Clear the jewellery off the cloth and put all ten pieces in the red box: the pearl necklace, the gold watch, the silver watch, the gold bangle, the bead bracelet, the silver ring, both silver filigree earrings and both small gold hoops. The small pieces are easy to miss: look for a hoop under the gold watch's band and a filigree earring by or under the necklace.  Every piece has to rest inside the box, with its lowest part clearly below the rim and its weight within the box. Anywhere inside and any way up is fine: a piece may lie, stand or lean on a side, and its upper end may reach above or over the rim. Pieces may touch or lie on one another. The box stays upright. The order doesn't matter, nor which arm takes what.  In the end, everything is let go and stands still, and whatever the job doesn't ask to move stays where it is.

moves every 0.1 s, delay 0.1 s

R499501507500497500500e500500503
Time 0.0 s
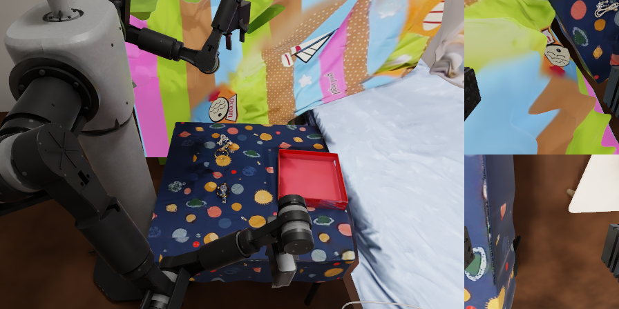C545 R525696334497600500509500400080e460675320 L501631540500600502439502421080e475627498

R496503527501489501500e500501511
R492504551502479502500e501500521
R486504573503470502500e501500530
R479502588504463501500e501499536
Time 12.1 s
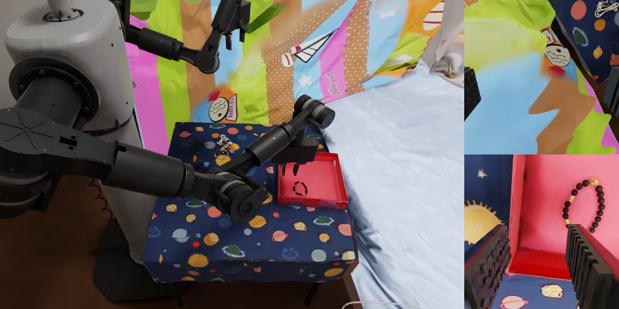C545 R548695420500600500600500505034e491637358 L501630540500600502439502421080e475627498

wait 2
R498501499500501499500e499503497
R489505499500502498500e497511490
R474511499499502497500e493520481
R457519498499502497500e489527473
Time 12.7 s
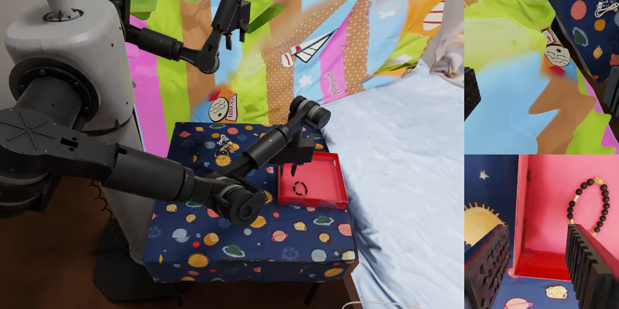C545 R545696420503600500600497502034e489640354 L501630540500600502439502421080e475627498

R440524497500501497500e485532467
R424528493500499499500e482532464
R414528489500497502500e481529464
R415525485499496503500e482524468
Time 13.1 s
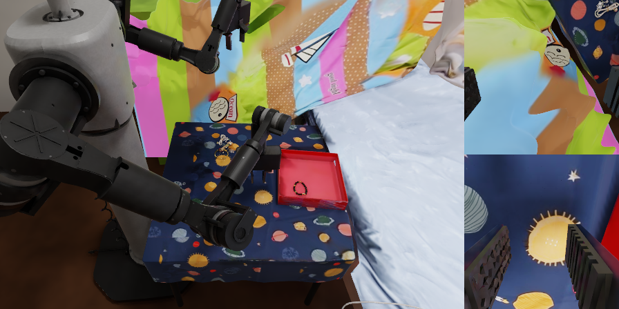C545 R517705420505600500600495500034e483652342 L501630540500600502439502421080e475627498

R428520485499496503500e485518475
R454512489500497503500e490511484
R483505494e496504493
R497501498
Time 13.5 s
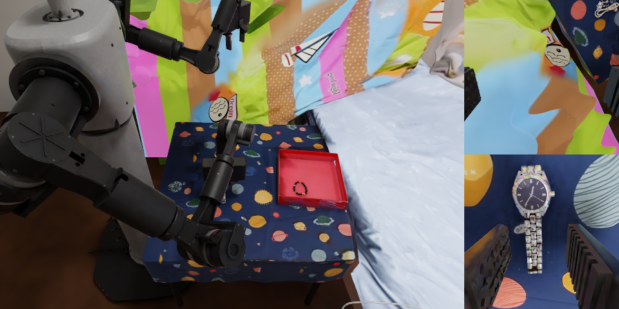C545 R491713415500600500600500505034e478659333 L501630540500600502439502421080e475627498

hold
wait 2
R501503498
R501506497
R501510497
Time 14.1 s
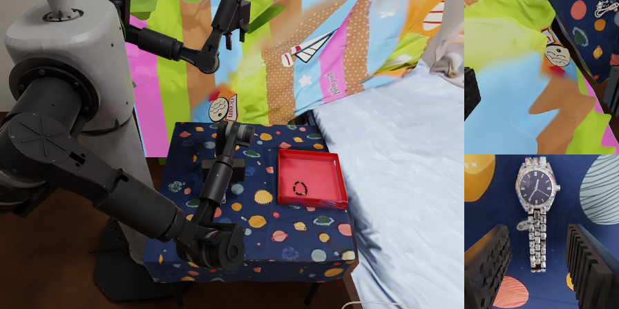C545 R491713414500600500600500504034e478659332 L501630540500600502439502421080e475627498

R500512499
R499509499
R499505499
R500502500499500500466
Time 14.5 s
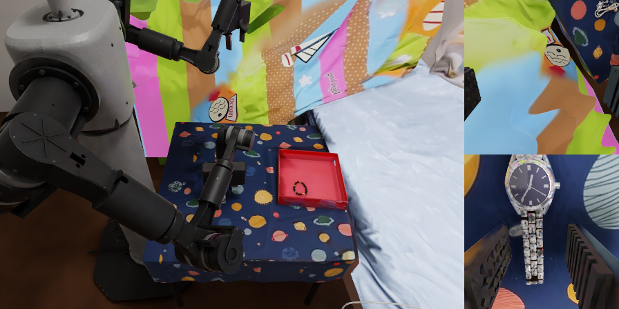C545 R491717414501600500600499504034e477660331 L501630540500600502439502421080e475627498

R500501500499500500466
R500500500500500500484
R500500500500500500489
R500500500500500500489
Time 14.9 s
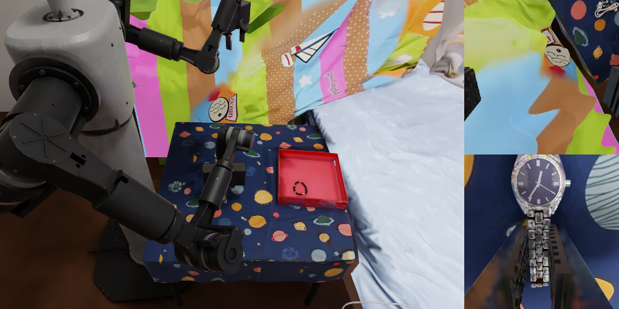C545 R491717414501600500600499504012e477660331 L501630540500600502439502421080e475627498

R500500500500500500489
R500493500
R500486500
R511474502505502493490
R522463503509503486490
R535464501508503485490
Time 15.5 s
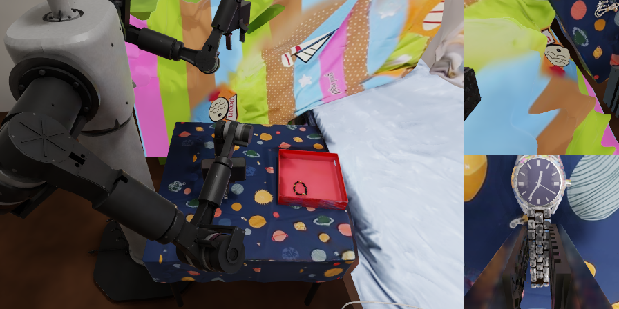C545 R493709414507600504600493502012e478658330 L501630540500600502439502421080e475627498

R545468503508503486490
R544471502505502492490
R540474501
R524485501e513483503
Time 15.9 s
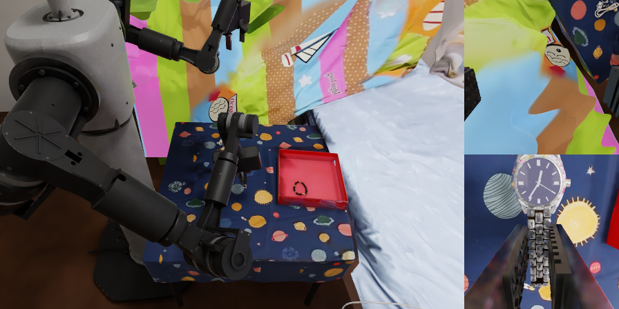C545 R511696415523597512597477498012e483653325 L501630540500600502439502421080e475627498

R507495501e506492500
hold
hold
hold
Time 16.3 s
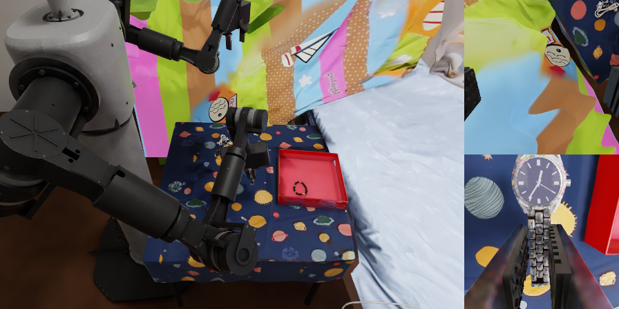C545 R515693416524596512597476498012e486649326 L501630540500600502439502421080e475627498

R504500501e501499502
R513500504e502498505
R525501508501501500490e503496509
R536502512501502499490e504495513
R546502512501502499490e505493517
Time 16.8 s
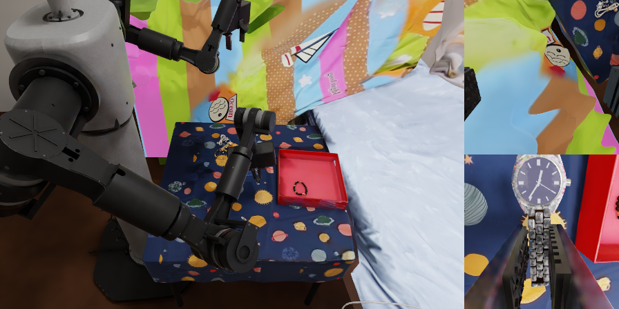C545 R523694418524596513597477496012e487648328 L501630540500600502439502421080e475627498

R551503512502502499490e506491519
R555505510e506490521
R556507508501502500490e507488523
R553509506e506487524
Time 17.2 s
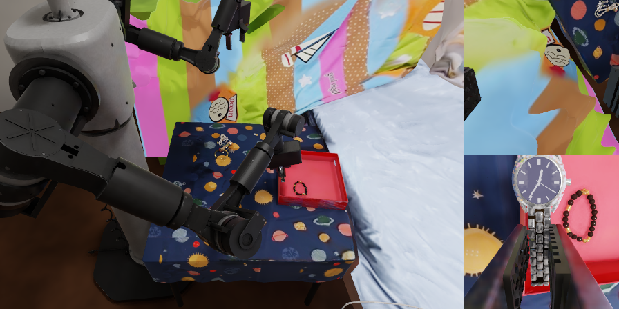C545 R546697422525596514597475494012e489645336 L501630540500600502439502421080e475627498

R549512502e505487524
R543515499e505487523
R535517498499500500490e504486523
R528518498499499501490e503486522
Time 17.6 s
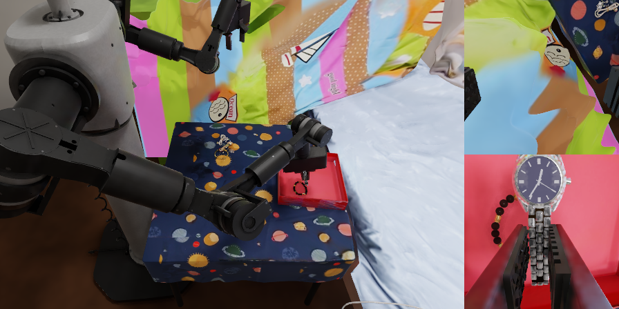C545 R566703422526596514597475493012e492639346 L501630540500600502439502421080e475627498

R521518497499499502490e503487521
R514517497499499502490e502489518
R508515498499498502490e501491514
R504511498e501493511
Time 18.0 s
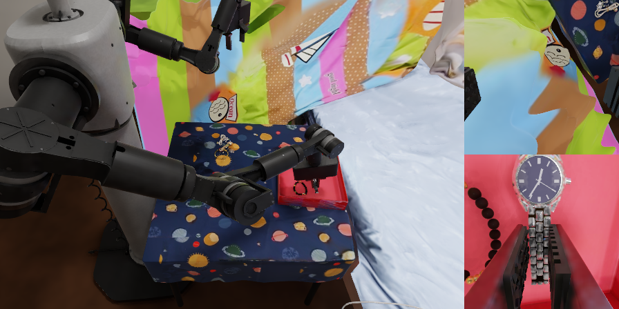C545 R575711420524596513597477496012e493635353 L501630540500600502439502421080e475627498

R502506500e500496506
R501503500e500497504
hold
hold
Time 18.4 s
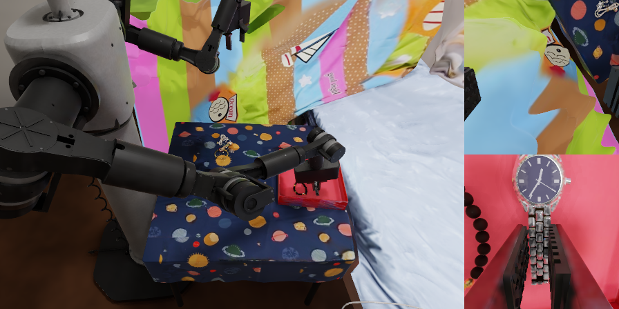C545 R576713419523597512597477497012e493633356 L501630540500600502439502421080e475627498

hold
hold
R500499500499500500514
R500499500499500500512
hold
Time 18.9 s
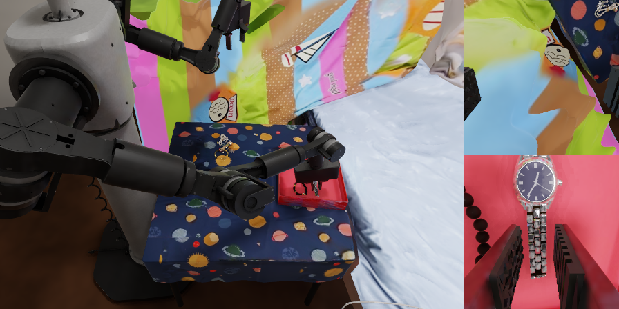C545 R576713419523597512597477497022e493633356 L501630540500600502439502421080e475627498

hold
hold
hold
R500491500
R500482500
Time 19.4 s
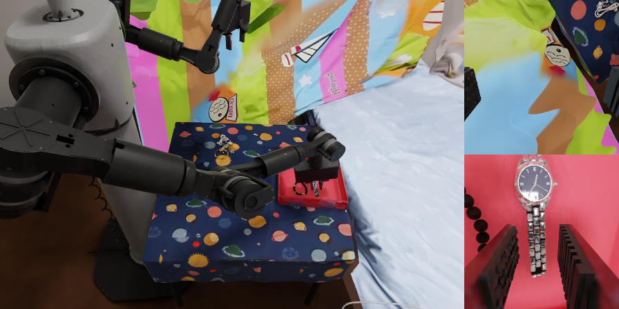C545 R576712420523597512597477497025e493632356 L501630540500600502439502421080e475627498

R492470507502507502500
R485462511504514505500
R478466517505515505500
R472472521505516504500
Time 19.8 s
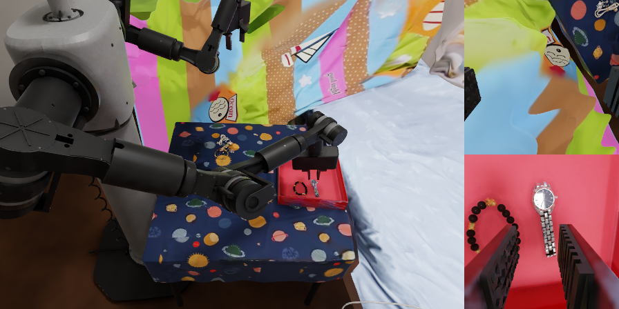C545 R571699423520597513597483482025e494632355 L501630540500600502439502421080e475627498

R483486513503508502500
R496498503
hold
hold
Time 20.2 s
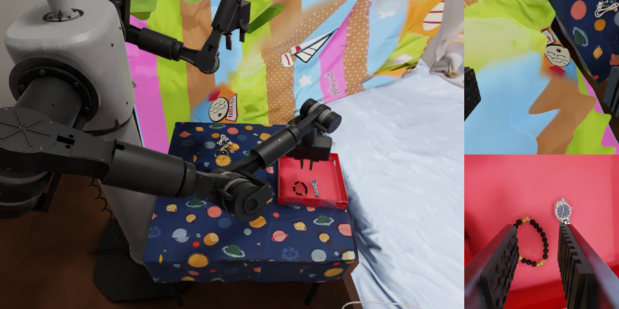C545 R565694428518597514595486471025e493633355 L501630540500600502439502421080e475627498

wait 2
R497500503e500500502
R491501509500502501500e498501504
R483502518501504501500e496503508
R474502527502505502500e494505511
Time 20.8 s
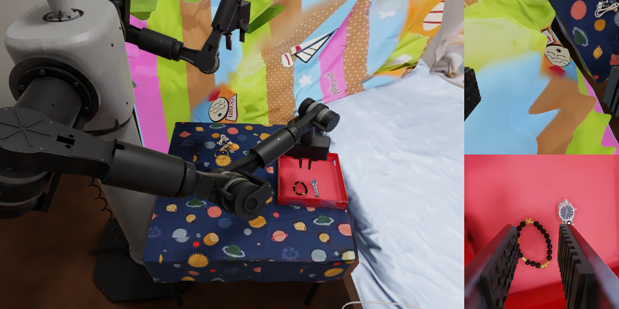C545 R563694430519597514594487469025e493634356 L501630540500600502439502421080e475627498

R466504533502506502500e492506514
R459503538502506502500e490507517
R452502541502507503500e488507519
R447501543502508503500e487506520
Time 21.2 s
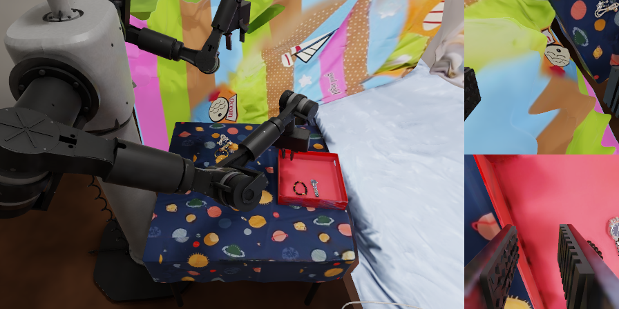C545 R548695444517597515590491458025e489636361 L501630540500600502439502421080e475627498

R443500543503508503500e487506520
R441499542503508503500e486507520
R441498539503508503500e485506520
R440497536503507503500e486505519
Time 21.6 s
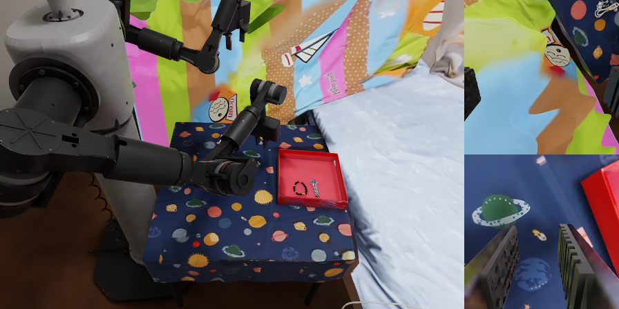C545 R524695462515597517583497445025e484639369 L501630540500600502439502421080e475627498

R443497531503507503500e486504517
R448495527503506502500e487504516
R454495522502505502500e488503514
R462496518502504502500e490501512
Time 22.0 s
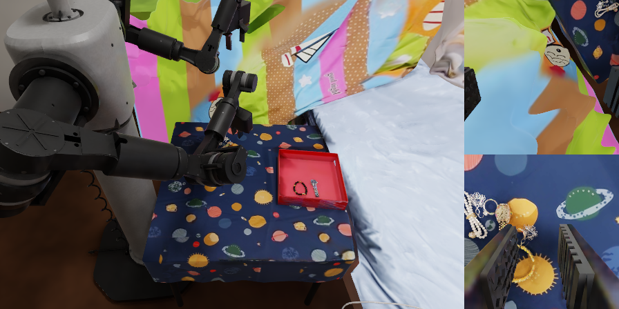C545 R502694474513597520576503435025e478641376 L501630540500600502439502421080e475627498

R472496513502503501500e493501508
R484498506e496500505
R494499502e498500502
hold
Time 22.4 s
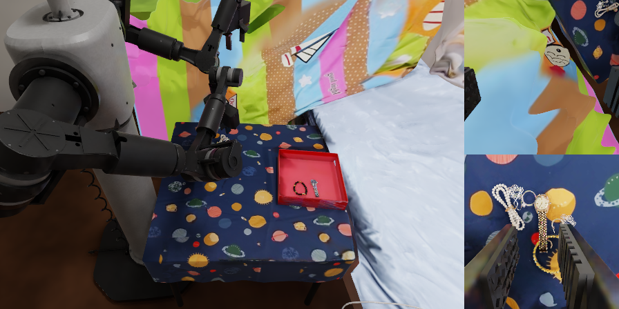C545 R492693479512597521574506433025e476642379 L501630540500600502439502421080e475627498

hold
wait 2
R500520502498500499500e495504503
R500556502496497497500e486512505
R498562499495495497500e485515504
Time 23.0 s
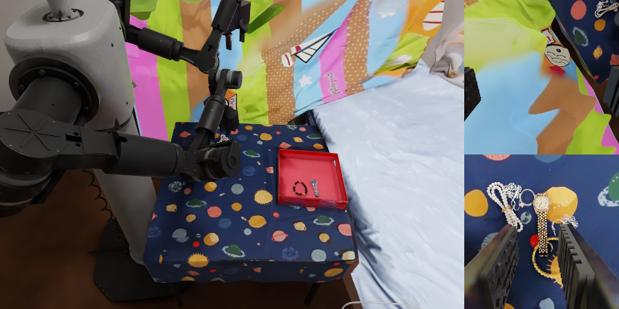C545 R492700479514597520574503433025e475643380 L501630540500600502439502421080e475627498

R496532497496498499500e491507503
R497507499
hold
hold
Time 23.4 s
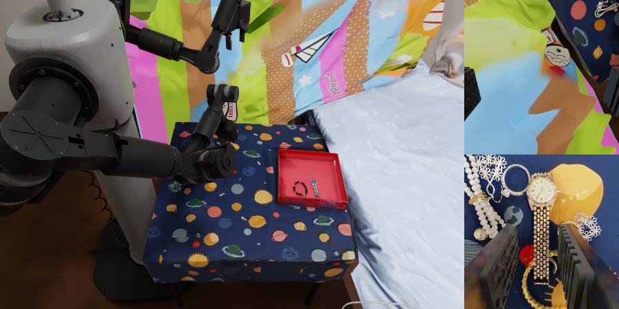C545 R491712479515598516576499436025e471646381 L501630540500600502439502421080e475627498

hold
R502503500
R504506500
R502508500
R500508500
R500506500
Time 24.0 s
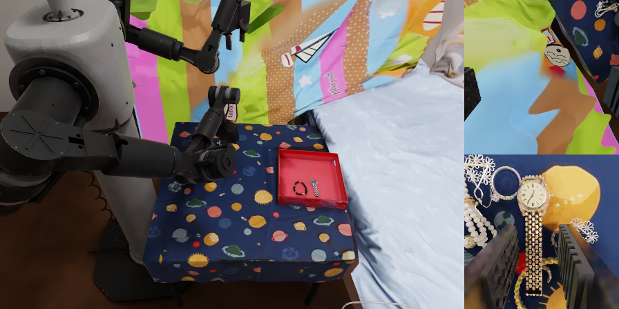C545 R492714479515598516576499435025e471646381 L501630540500600502439502421080e475627498

R500505500
R499502500500500500476
R499500500500500500476
R500500500500500500490
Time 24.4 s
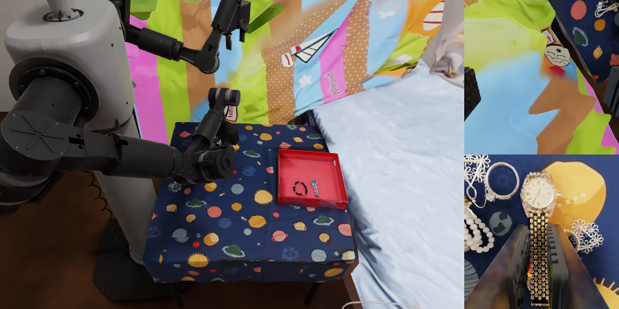C545 R492716479515598516576499435011e470647381 L501630540500600502439502421080e475627498

R500500500500500500491
R500500500500500500491
R500493500
R500486500
R509474495498497499491
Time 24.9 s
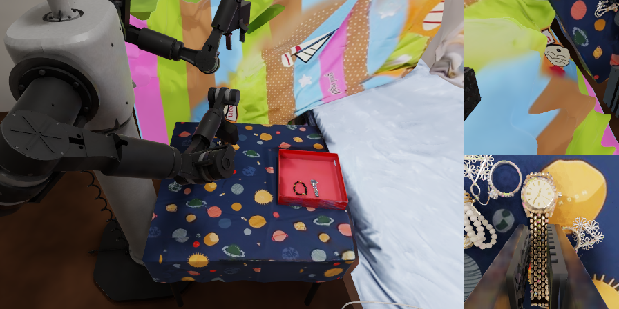C545 R492714479515598516576499435010e471646381 L501630540500600502439502421080e475627498

R518463490496494499491
R531462484495494499491
R541466478495494499491
R544468476498497499491
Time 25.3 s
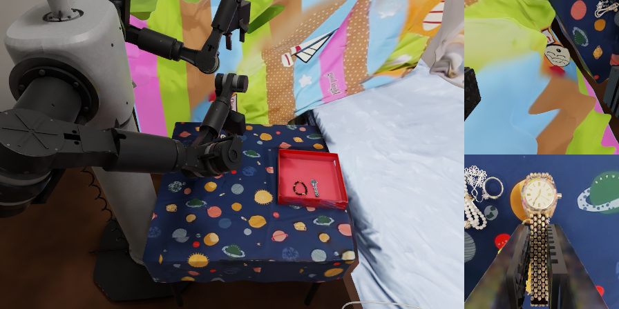C545 R500700473514598511582495443010e477638380 L501630540500600502439502421080e475627498

R543469475
R540471476e524479480
R538473478e522477482
R524484486
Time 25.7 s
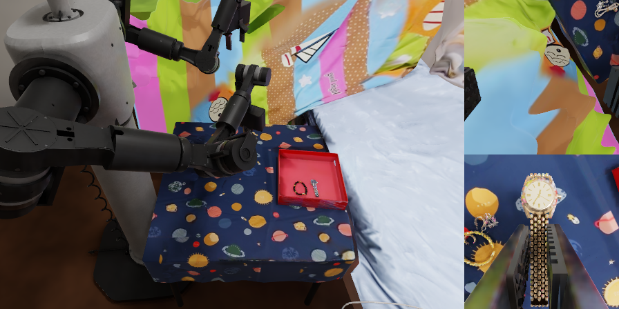C545 R516688464513599511583495444010e486631373 L501630540500600502439502421080e475627498

R508496496
hold
hold
R511504495e501500497
R540515483e505500491
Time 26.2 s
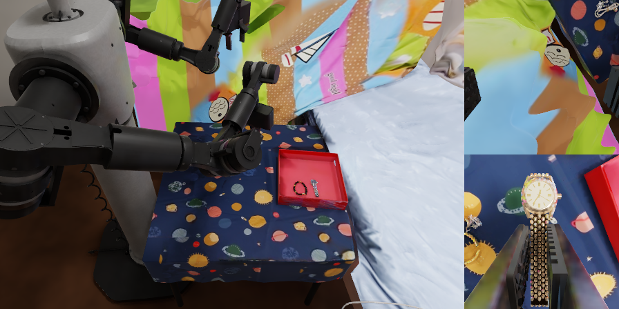C545 R521685461514598510582494444010e489627370 L501630540500600502439502421080e475627498

R568526466e508500485
R578532451e510499481
R568531447e509499481
R544522460e506499487
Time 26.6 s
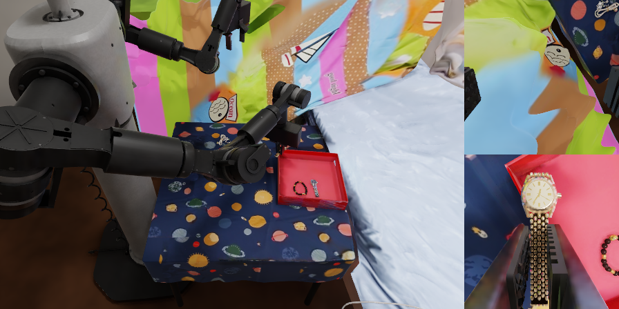C545 R548697446514598510583494445010e492628366 L501630540500600502439502421080e475627498

R517509483e502500495
R503501497
hold
hold
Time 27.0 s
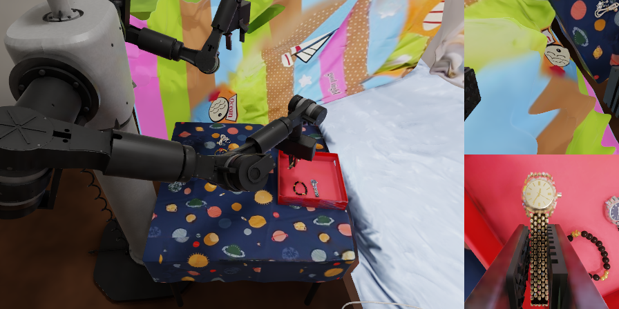C545 R556700438514599510582494443010e493628363 L501630540500600502439502421080e475627498

hold
R500506500
R500512500
R499514500
R499515500
R499510500
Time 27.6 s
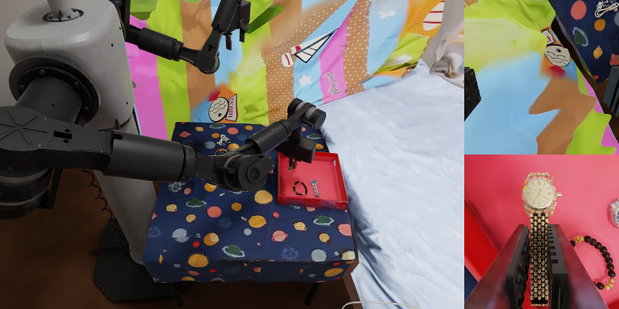C545 R556704438514598510582494444010e492628363 L501630540500600502439502421080e475627498

R499509500
R500512500
R499514500
R499514500
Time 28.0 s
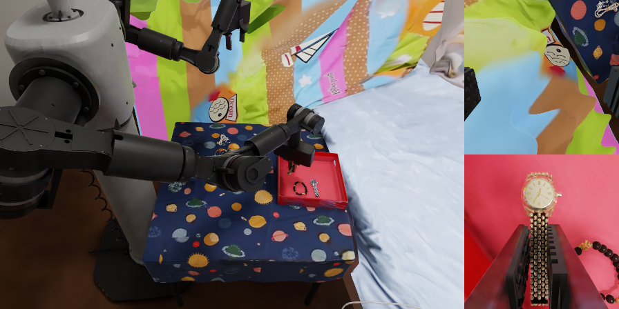C545 R556709438514598510582494444010e491630364 L501630540500600502439502421080e475627498

R499509500
R499504500500501500514
R500501500500500500512
hold
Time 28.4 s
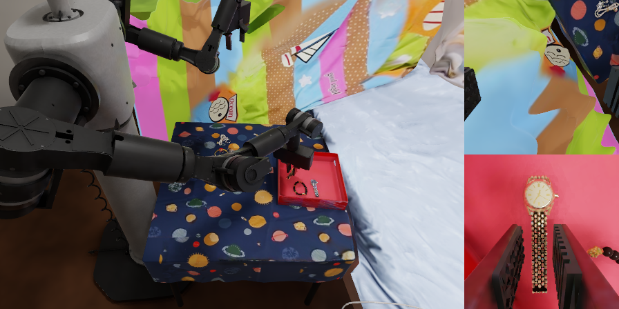C545 R556712438514598510582494443021e491630365 L501630540500600502439502421080e475627498

hold
hold
hold
R500491500
R500482500
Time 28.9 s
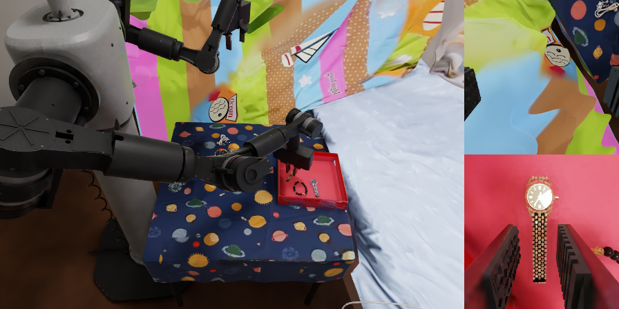C545 R556712438514599510582494444023e491630365 L501630540500600502439502421080e475627498

R492471504500508501540
R483462507499516503540
R474466512499516503533
R468471516500516503513
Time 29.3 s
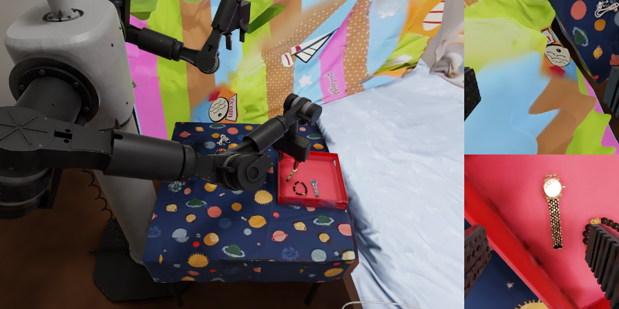C545 R550700440512599507572496431065e492629364 L501630540500600502439502421080e475627498

R481485510500508501500
R496497504
hold
hold
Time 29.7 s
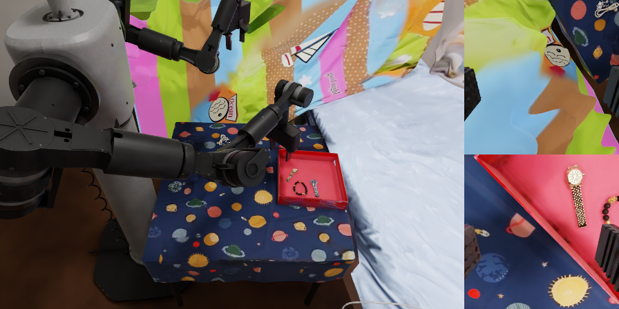C545 R544693444511599506564497423072e491628366 L501630540500600502439502421080e475627498

hold
R496502502500501501500e499501502
R484509508499503501500e495505505
R469516516499505501500e490510509
R455522523499506502500e486515513
R444525526499508503500e482517516
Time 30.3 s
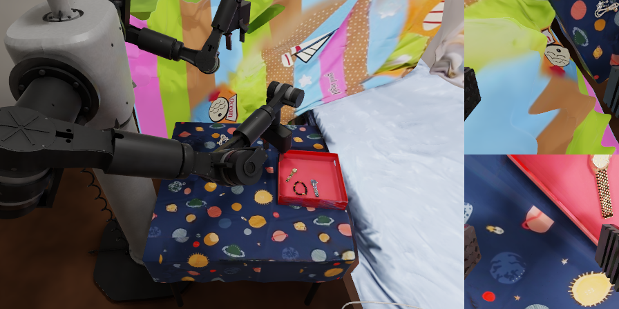C545 R535698448510599504559497419072e488631369 L501630540500600502439502421080e475627498

R436525529499509503500e479519518
R433523529499508502500e478518518
R431520528500508502500e478517517
R436516524500507502500e479515515
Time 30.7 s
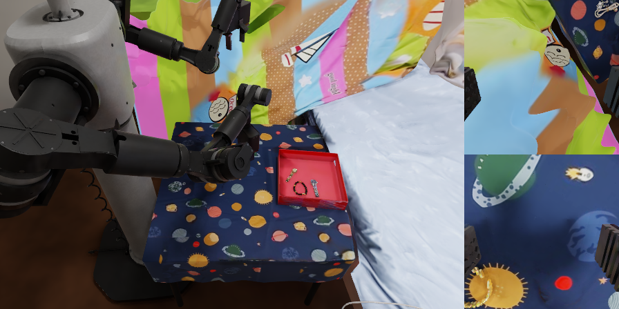C545 R509709460507600502546498411072e480638376 L501630540500600502439502421080e475627498

R445512520500506501500e481512514
R457508515501505501500e485509510
R474504509e491505505
R490501503e496502503
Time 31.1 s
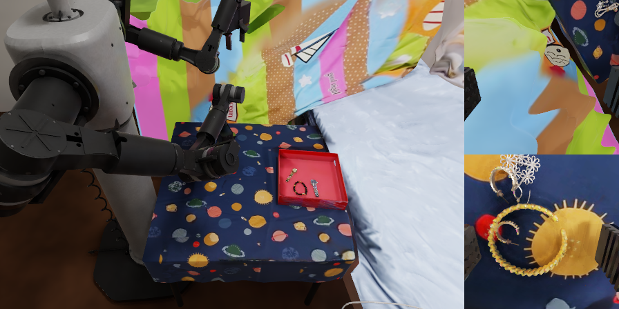C545 R489713467506600502537499407072e474643380 L501630540500600502439502421080e475627498

R498500501
hold
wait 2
R499503500
R499506500
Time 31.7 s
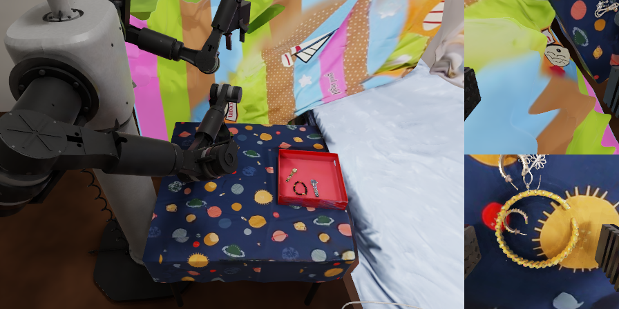C545 R487714468505600502537500407072e473644381 L501630540500600502439502421080e475627498

R499507500
R499508499
R499507499
R500505500
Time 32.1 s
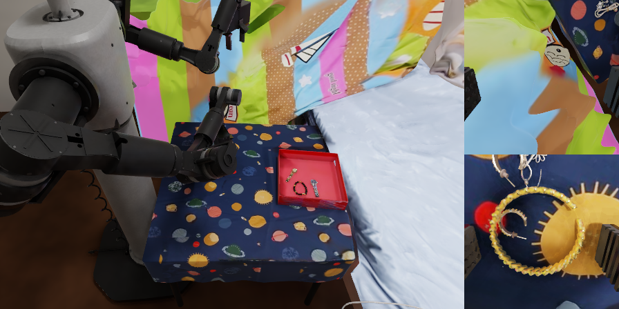C545 R487716468505600502537500407072e472645381 L501630540500600502439502421080e475627498

R500502500500500500460
R500500500500500500460
R500500500500500500460
R500500500500500500460
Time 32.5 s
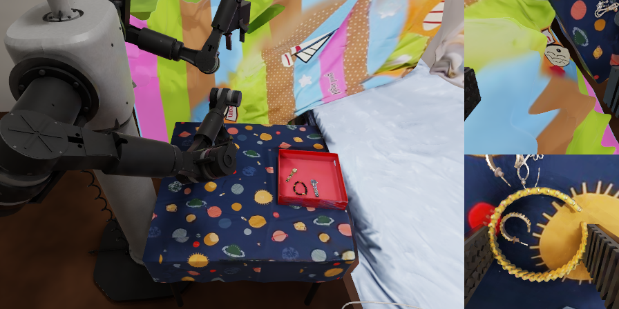C545 R487717468505600502537499407055e472645381 L501630540500600502439502421080e475627498

R500500500500500500460
R500493500
R500486500
R511474497501493497490
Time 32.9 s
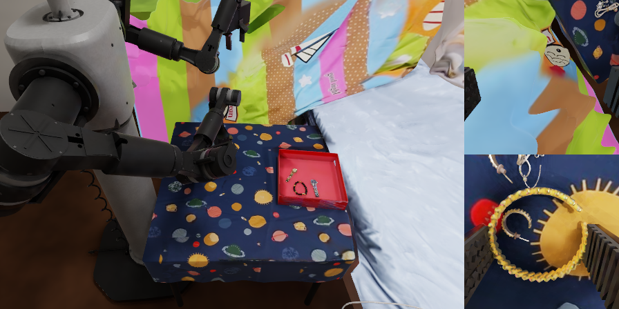C545 R486716468505600501538499407055e473644380 L501630540500600502439502421080e475627498

R521463494502486494490
R535463490503484492490
R545467487503484492490
R545472485502485493490
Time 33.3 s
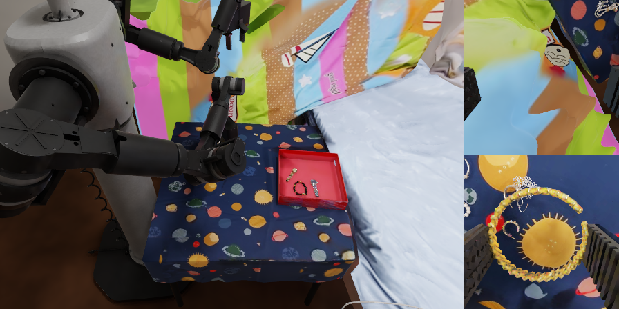C545 R496702465512599506556499417055e480639375 L501630540500600502439502421080e475627498

R542474486502485493490
R525485491502492495490
R509496496
hold
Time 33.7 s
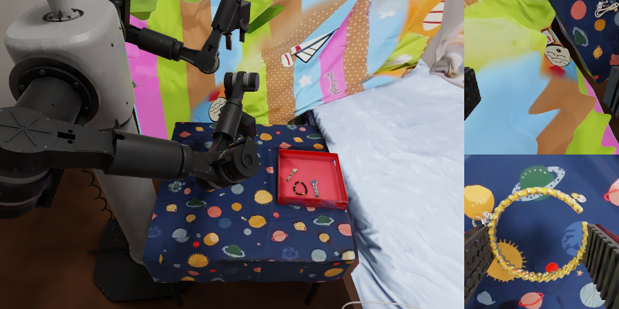C545 R509693461519598512569495427055e487634367 L501630540500600502439502421080e475627498

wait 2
R506500499e501499500
R523501498500499500490e503496499
R545502495500497500490e505493498
R562503489501497499490e506492496
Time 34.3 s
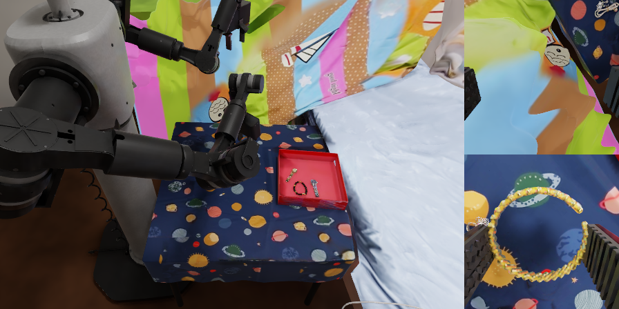C545 R515694460518598512571496429055e488633367 L501630540500600502439502421080e475627498

R570504483501498499490e508491494
R572506476501498499490e508489495
R567506472501498498490e508489494
R557507470500498499490e507490495
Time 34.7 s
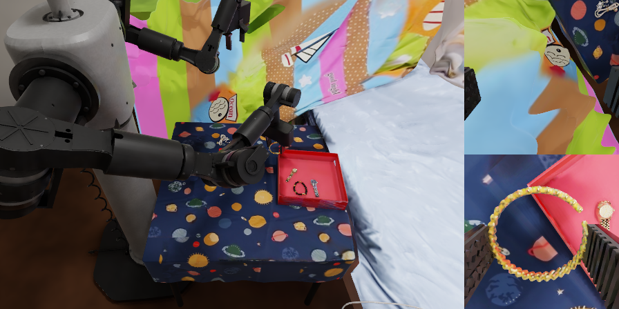C545 R544696453520597515575495434055e491630365 L501630540500600502439502421080e475627498

R542506475499498499490e506491497
R524503484e504494498
R509501493e502498498
R502500499
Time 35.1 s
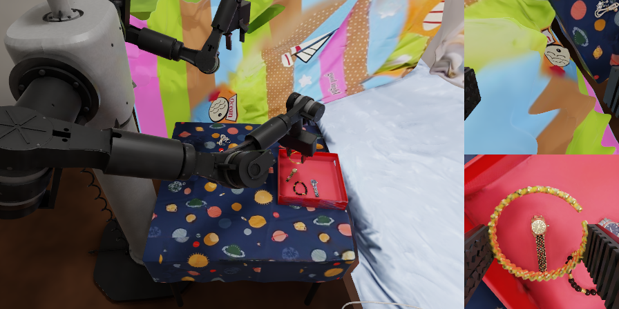C545 R560698444521597515576493436055e493627363 L501630540500600502439502421080e475627498

hold
hold
hold
R501506499
R500512500
